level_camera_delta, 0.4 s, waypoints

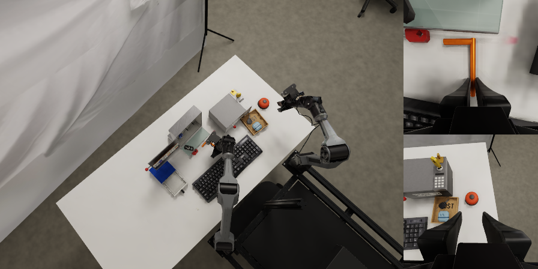R 429 1234 549, -32 86 41, 80 1 60, 39. L 81 1422 332, -18 98 9, 62 5 78, 9. Camera 1434, -1 96 28, 100 1 0

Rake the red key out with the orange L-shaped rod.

R501500500501500500501 L521498514503503496491
